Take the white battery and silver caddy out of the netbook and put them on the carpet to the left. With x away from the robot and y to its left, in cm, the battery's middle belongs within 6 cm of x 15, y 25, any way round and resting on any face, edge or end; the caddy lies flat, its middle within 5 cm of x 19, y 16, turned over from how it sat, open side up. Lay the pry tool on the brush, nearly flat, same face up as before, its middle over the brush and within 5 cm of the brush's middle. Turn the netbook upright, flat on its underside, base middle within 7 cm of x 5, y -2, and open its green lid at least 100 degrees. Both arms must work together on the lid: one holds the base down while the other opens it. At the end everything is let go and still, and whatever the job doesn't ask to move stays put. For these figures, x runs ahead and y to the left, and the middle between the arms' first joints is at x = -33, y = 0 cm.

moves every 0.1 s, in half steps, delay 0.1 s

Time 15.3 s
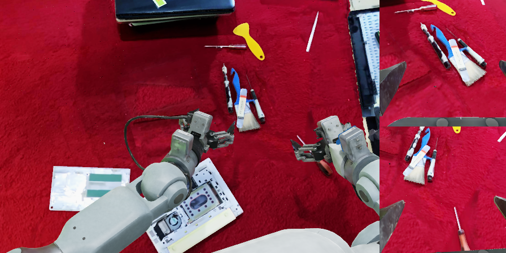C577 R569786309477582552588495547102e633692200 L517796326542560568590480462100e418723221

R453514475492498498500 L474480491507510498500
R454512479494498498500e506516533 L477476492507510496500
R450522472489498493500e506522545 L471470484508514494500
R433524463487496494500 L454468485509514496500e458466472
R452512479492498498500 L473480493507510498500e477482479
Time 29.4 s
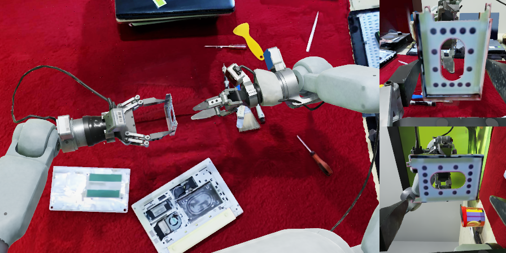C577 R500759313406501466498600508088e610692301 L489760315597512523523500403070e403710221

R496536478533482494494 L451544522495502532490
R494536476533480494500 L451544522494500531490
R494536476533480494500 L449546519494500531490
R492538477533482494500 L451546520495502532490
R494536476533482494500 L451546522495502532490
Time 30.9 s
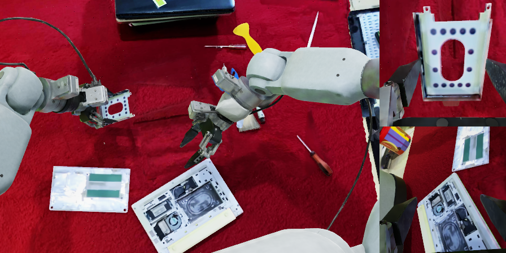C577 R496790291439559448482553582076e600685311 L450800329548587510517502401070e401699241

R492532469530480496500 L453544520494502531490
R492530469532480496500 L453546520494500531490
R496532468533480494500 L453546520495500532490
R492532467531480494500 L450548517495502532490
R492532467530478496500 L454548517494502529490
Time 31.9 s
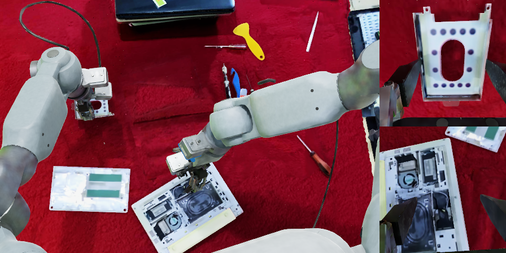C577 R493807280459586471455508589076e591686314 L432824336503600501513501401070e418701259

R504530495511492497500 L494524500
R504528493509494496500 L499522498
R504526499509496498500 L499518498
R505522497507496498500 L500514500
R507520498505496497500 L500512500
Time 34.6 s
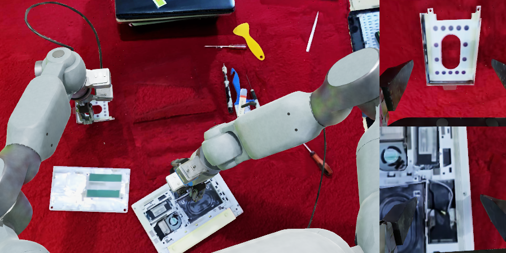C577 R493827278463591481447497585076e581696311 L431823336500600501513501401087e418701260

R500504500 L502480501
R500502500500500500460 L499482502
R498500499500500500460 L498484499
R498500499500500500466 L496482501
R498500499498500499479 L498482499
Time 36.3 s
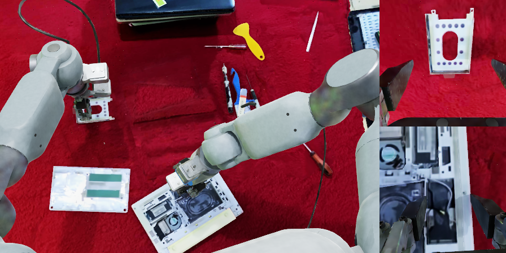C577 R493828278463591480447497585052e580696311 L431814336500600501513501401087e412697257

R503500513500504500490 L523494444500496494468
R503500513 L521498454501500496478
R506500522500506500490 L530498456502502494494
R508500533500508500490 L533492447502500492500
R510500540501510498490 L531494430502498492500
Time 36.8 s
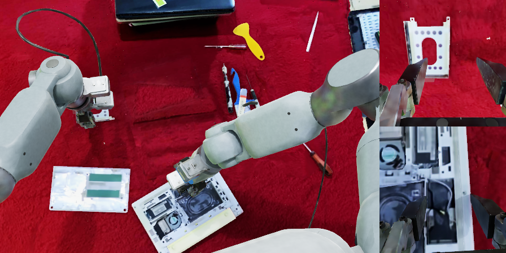C577 R494828279462591480448497586052e581696311 L435813325504600501516501401056e405697249

R508500533502506499490 L527498455502500494500
R506500539502508499490 L530496458502500494500
R508500548502510499490 L531492448502498492500
R510500556504512499490 L533494430502498492500
R507500543504508501490 L525498455e487510455
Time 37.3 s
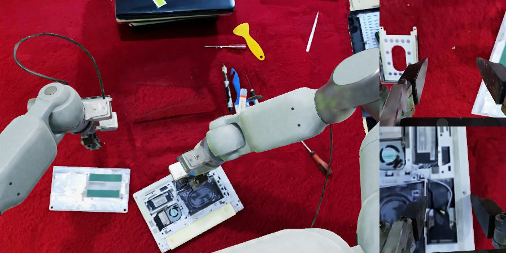C577 R495828284462591482454498589053e583695311 L441811311509600503518501402056e398697237

R504500545504508501490 L529496456502500494500e491510456
R504500553502512499490 L532492444503498490500
R506500562502514499490 L533494430501498490500
R505500549504510499490 L525498455
R504500545504508499490e514502495 L526496457502500494500
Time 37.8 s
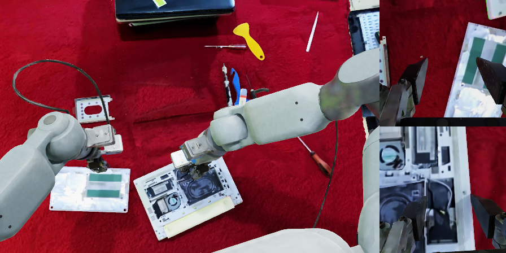C577 R496828291461591484460498592053e585695311 L447810298515599504520501402056e393697224

R502500546504510499490 L527492445504498495500
R502500554504512499490 L531494425500498494500
R503500542502510501490 L527496453500500494500
R500500500500500500490 L500500500500500500500
R500500500500500500490 L500500500500500500500
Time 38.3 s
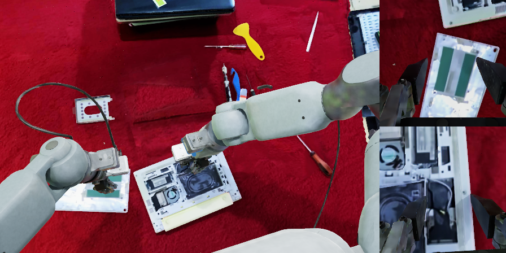C577 R496828296460591486464498593053e586696310 L451809287518598505522500402056e391696215

L505500495
L507502489
hold
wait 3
L515500475501498496500
L530498450502496492500
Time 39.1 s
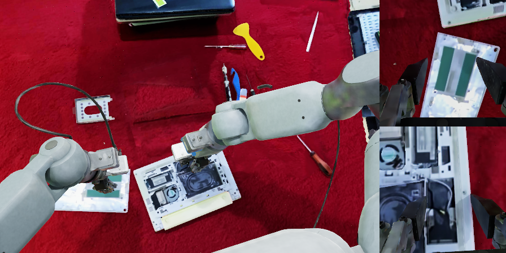C577 R496828295460591486464498593052e586696310 L452808286519598505522501403056e391696214

L539498434500494492500
L541496434502494492500
L539494440502496492500
L543496441503496490500
L550498447503494490500
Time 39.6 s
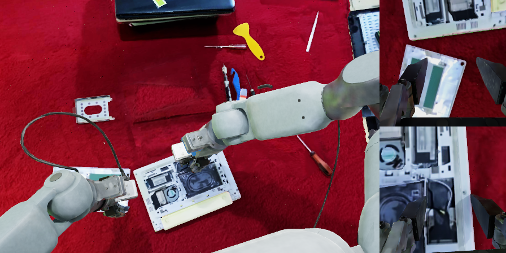C577 R496828295460591486464498593052e586696310 L461808271525596508527501404056e389694204

L544500452500494492500
L553502465502496492500
L559504473502494492500
L556502476500496492500
L559504489502498494500e523534490
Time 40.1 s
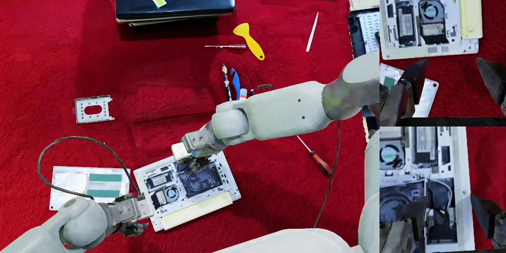C577 R496828295460591486464498593052e586696310 L473808261532594512532501405056e391696197

L566508499502496494500e531546494
L575508498502496492500
L568510502502496494500
L567512504502496494500
L565510505502496494500
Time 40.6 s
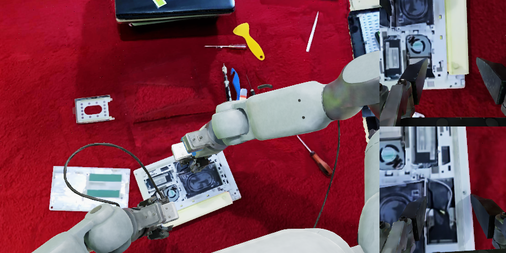C577 R496828295460591486464498593052e586696310 L490810261536592514536501407056e397705197

L539508500
L532508505
L529512508
L533510507
L523508506
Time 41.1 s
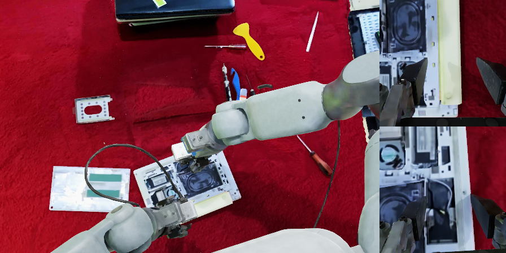C577 R496828295460591486464498593052e587696310 L501812262538591515537500407056e403712201

L521506508
L517504507
L515504506e490490553
L511506507e487482571
L511506507e498492547
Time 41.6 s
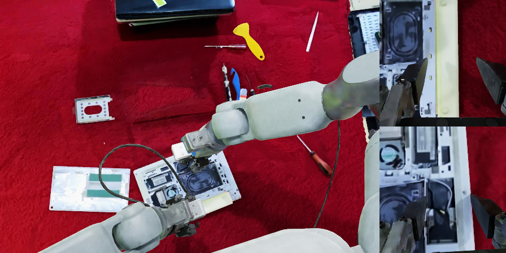C577 R496828295460591486464498593052e587696310 L505813263538591515538499408056e401711210

L509504505e504504516
L506502502e506508493
L503502503e504508485
L501502504e505508483
Le503508480
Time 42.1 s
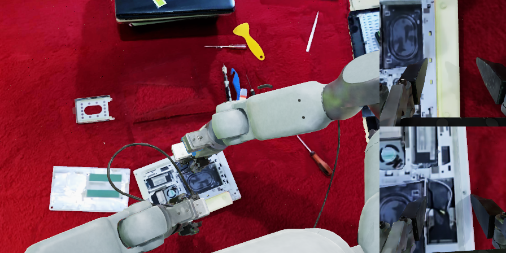C577 R496828295460591486464498593052e587696310 L506814264537592515537500407056e401709219

Le503508482
Le503508482
Le503508482
Le503506482
Le503506482
Le503506482
Le503506482
L502516501501498498500
L502530501
L498534499
L498528501
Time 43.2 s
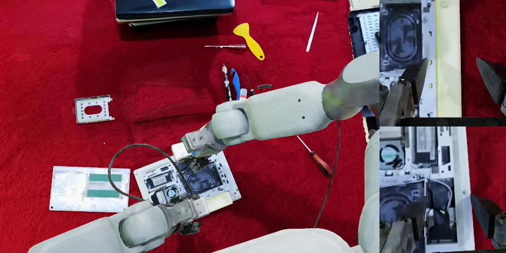C577 R496828295460591486464498593052e587696310 L507818264538591516538500407056e402710219

L500524500e505500520
L500520500e502498521
L497516503
L497514503
L499510502
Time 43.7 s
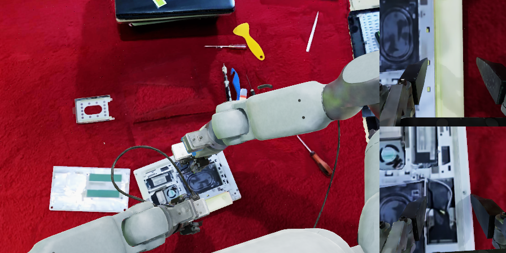C577 R496828295460591486464498593052e587696310 L507823264538591516538500407056e404711221

L500510500
L501512498e501496519
L501508498500500500460e501494519
L497502503502500501460
L497500503500500500470
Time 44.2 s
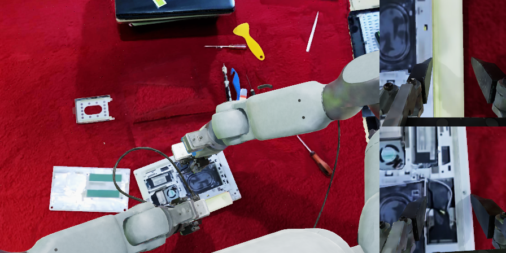C577 R496828295460591486464498593053e587696310 L507825264538591516538500407033e404711224

L498500499500500500482
L498500499500500500482
L500500500500500500482
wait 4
L502500494
L503500488
L507500481
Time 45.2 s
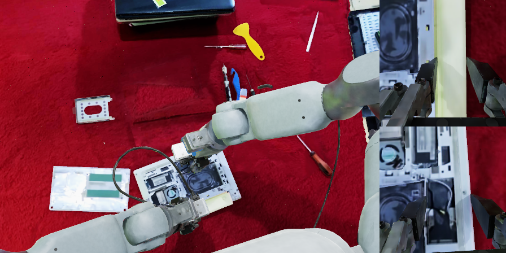C577 R496828295460591486464498593052e587696310 L507825264538591516538500407033e404711224

L511500474
L512500472e500498506
L510498472e499496510
L507486481
L505476489
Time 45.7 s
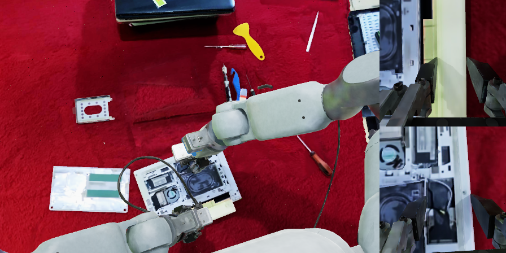C577 R496828295460591486464499593053e587696310 L509825258538591516538500407034e404710224

R499500504 L496458501
L490446508
L488446513e474466518
L491454512e477464523
L494474509
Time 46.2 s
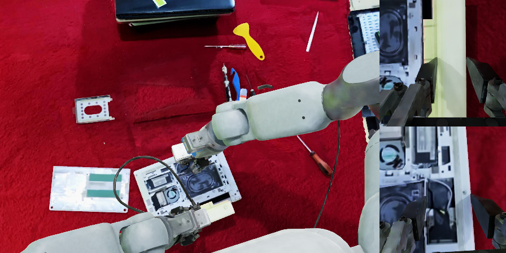C577 R496828295460591486464499593053e587696310 L507815258538591515538499408034e400706224

L499490504
hold
hold
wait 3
L468498502
L439496502500504500490
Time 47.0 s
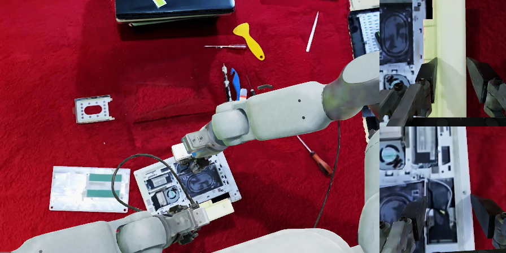C577 R496828295460591486464499593053e587696310 L506812259538591516538500407034e398703226

L450500501
L456500501500504500490
L445498496500506500490e473454501
L419502499499506502490e466444495
L454500500
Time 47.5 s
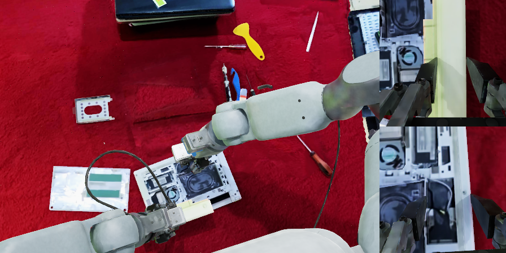C577 R496828295460591486464499593053e587696310 L492812259539591514534500406034e390693223

L452502501499504502490
L444498501500506500490
L421502508499504502490
L424502514499506502490
L426502519499506502490
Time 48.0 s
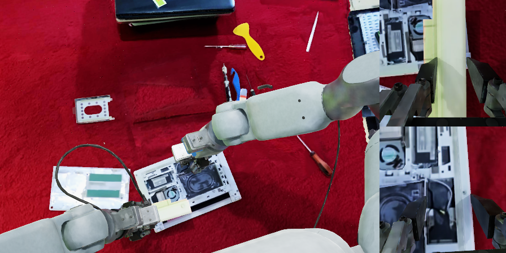C577 R496828295460591486464499593053e587696310 L477811260540591512529500404033e385683220

L430502522499506502490
L433504527499506502490
L434504536500506500490
L434504538502506501490
L435506542501506502490
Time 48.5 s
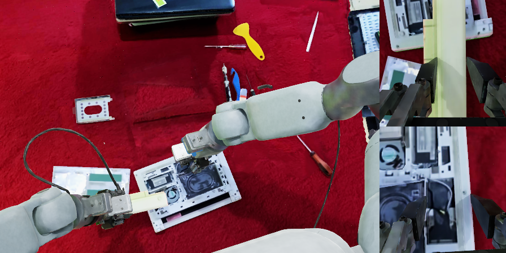C577 R496828295460591486464499593053e587696310 L459811267541591510523500403033e383677219

L437506547499506502490
L440504554499508502490
L463502538e503506503
L463502536501504502490e503508503
L458504538500504500490
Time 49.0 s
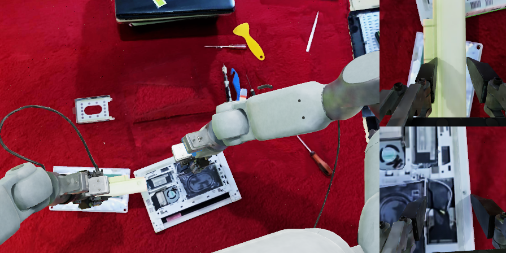C577 R496828295460591486464499593053e587696310 L448812276540591507517500402033e383676222

L442506555500506500490
L462502540
L461504537501502502490
L456504540500506500490
L444504555499508502490
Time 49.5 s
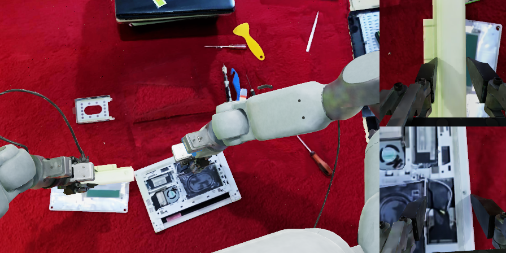C577 R496828295460591486464499593053e587696310 L437813286542591505512500401033e384677227

L458502540
L462502540501502502490e508512515
L456502540500506500490e513518520
L444504553500506500490
L461504537
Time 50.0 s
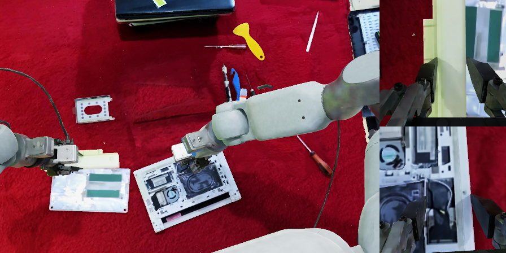C577 R496828295460591486464499593053e586696310 L428813296541591503506500400033e387680233

L459504537501502502490
L455504542500506500490
L444504553500506500490
L445518549
L455530537499502504490
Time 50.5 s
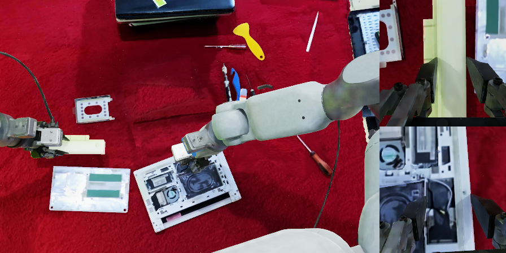C577 R496828295460591486464499593053e586696310 L417814306542591501501501400033e393684242

L468532518
L481530509
L487528501
L497526497
L500522500
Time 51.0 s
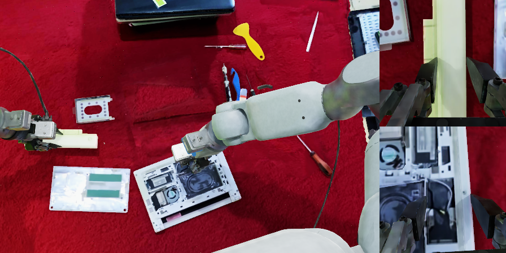C577 R496828295460591486464499593053e586696310 L412821310541591500500500400033e400691249

L499518502
L498516501
L498516501
L499516502e516522500
L500512500e513518497
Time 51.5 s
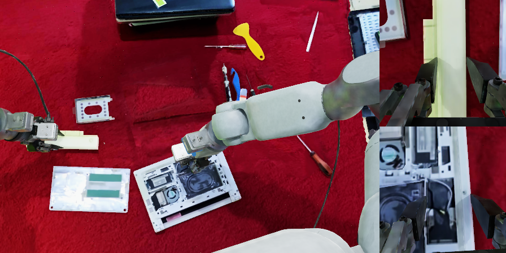C577 R496828295460591486464499593053e586696310 L412825310540592500500500400033e404694251

L502506501
hold
hold
hold
hold
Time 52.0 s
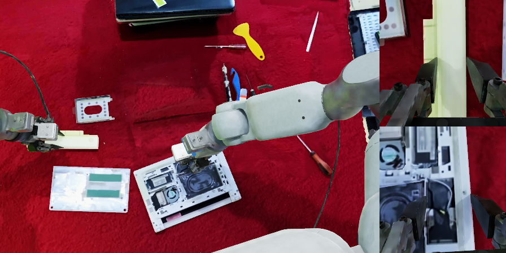C577 R496828295460591486464499593053e587695310 L412826311540591500501500400033e406696251

R500470500507500504490 L502500499500502500522
R501442502517500507490 L502500499500500500522
R495416503525500513490 L501482498500500500518
R483404493529498516490 L496462499500500500505
R485412496529500516490 L497442503
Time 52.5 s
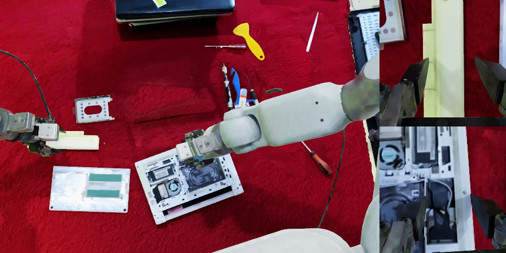C577 R497816299455589505466478592053e596690310 L412823310541591500501500400054e402694249

R484420506531500517490 L506434502
R483430524531502515490 L517432507501502496521
R482436535531502515490 L524436513502500494521
R479442548533504515490 L537440523502496492514
R480448557531506515490 L544442529502496492500
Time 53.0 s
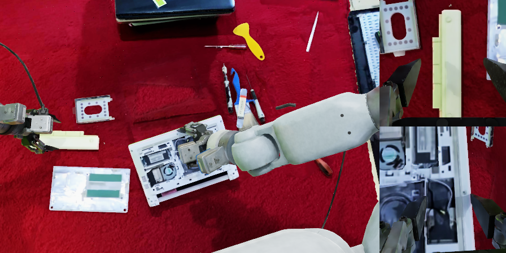C577 R495802308447579530472451582053e604687308 L414809312543590501502500400073e394685244

R478454558530504512490 L544446529500498492500
R475456562530504512490 L540448527500496492500e494496492
R480468544522504510490 L525464521502496494500e494500490
R479470546523504508490 L530464520502496494500
R477468556528506510490 L534458520500496494500
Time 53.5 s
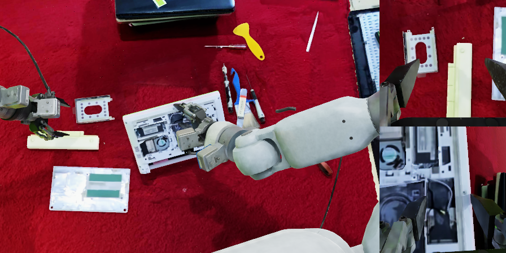C577 R492795323443565550481430569053e604689306 L424797319549587503506500400074e392682243

R477470548524504511490 L528462520502498494500
R477474546525504509490 L526462519502498494500
R475474555530506510490 L532456521500496494500
R478474544523504508490 L524464519
R481480540525504507490 L528462520502498494500
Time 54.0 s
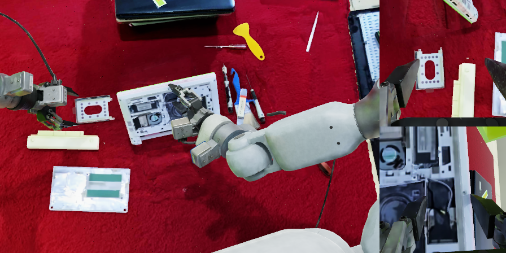C577 R489791336443549566488416552053e600695305 L432786324553585505509500400074e391679243

R477482548533504509490 L534456522500496492500
R478482534523502508490e469520500 L524466519502496494500
R483486533523504506490e468524497 L526464519501496496500
R477490537533504507490 L535456522500496494500
R481490526525502507490 L527464522
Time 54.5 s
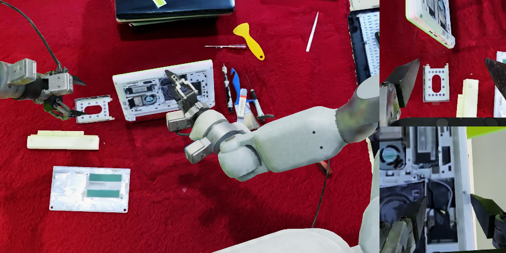C577 R485790346444531577494406533053e593702303 L439777329558581507513500401074e391678244

R488500515525502507490 L535472518501498496500e502506501
R486502515535502507490 L552472516499496496500e504510501
R485512496535502507490 L573478514502500494500
R495518480531502506490 L578494509
R499514479526500505490 L564502501501500498500
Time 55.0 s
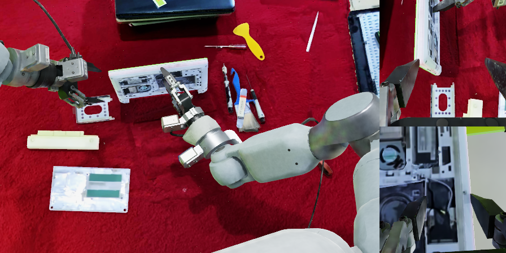C577 R483793349446507584499400508052e583714296 L450770334560579509515500401074e392678245

R497502489514498504490 L563508498
R496490501507498504490 L567514497
R494488500 L574514495
R494488498 L549510495
R492486498 L532518498
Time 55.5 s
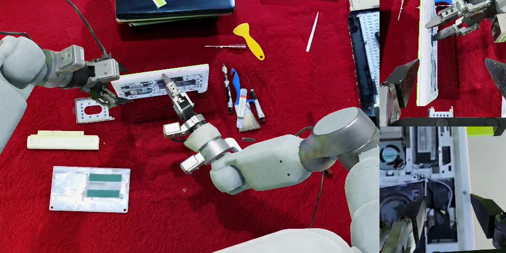C577 R483796348445500584500400501053e579719291 L466772335561579510515500401074e395681248

R492486498 L526524503
R492488498 L529524502
R496492499 L520520501
R498494499 L514518502e512518503
R498496499 L512516501e510518503
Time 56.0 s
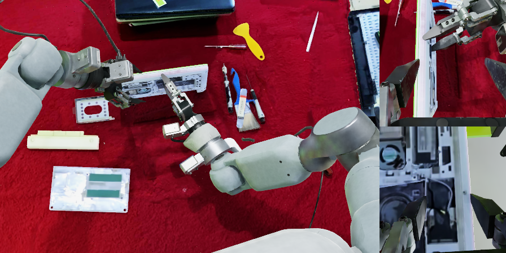C577 R483795347445499583501400499052e579720291 L473776336561579510515501401074e398684251

L514510502
Re508504492 L512510501
Re508504492 L510510501
R504506501 L510512501
R504506499 L506508502
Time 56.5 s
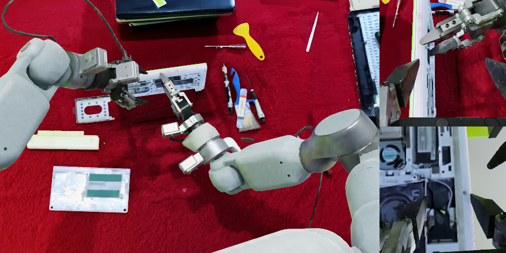C577 R482794347445498583502400499052e580720290 L476779336561579509515500401074e400686251

L502504501
hold
hold
hold
hold
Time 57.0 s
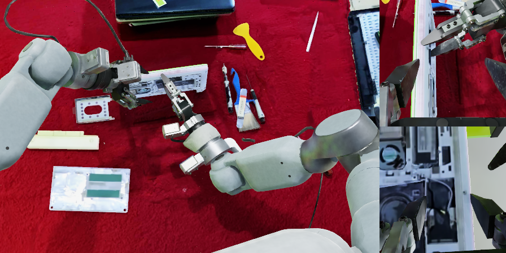C577 R483794347445499583501400499052e580720290 L476779336561579509515500401074e400687252

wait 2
L499512502
L498524506500498500500
L496526505
L496522501
L498514501
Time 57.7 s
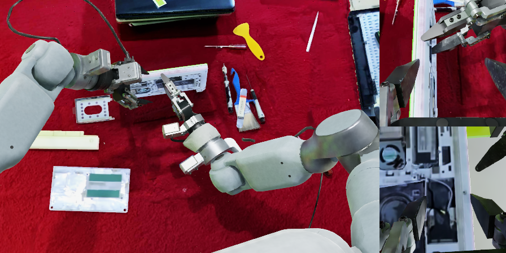C577 R483794347445499583501400499052e580720290 L476783337561579510516500401074e402688253

L500512500
L499508504
L498506508
L497502512
L494500513
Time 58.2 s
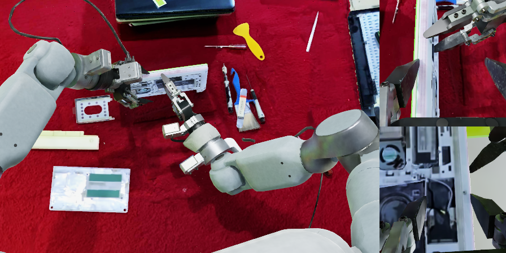C577 R483795347445499583501400499052e580720290 L476785339561579510516500401074e403689254

L493502517
L493502519
L493504525500498500510
L492506531500498500510
L491512539500498500518
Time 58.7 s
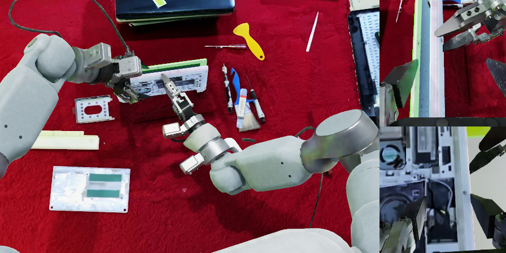C577 R483795347445499583501400499052e580720290 L476786343561579510516500401079e407690258

L490518545500498500513
L489522549500498500508
L488520544
L488512530
L489500503500498500460
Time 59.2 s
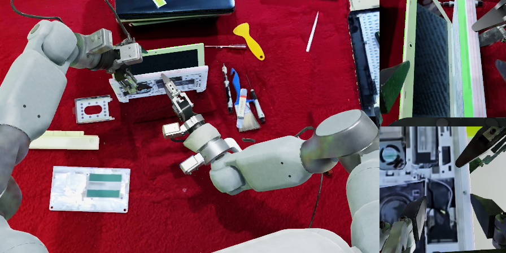C577 R483794347445499583501400499052e580720290 L475791352561579510516500401094e416692265

L492494485500498500460
L496492484500500500466
L502494484500502500485
L500494484500500500495
L496496484
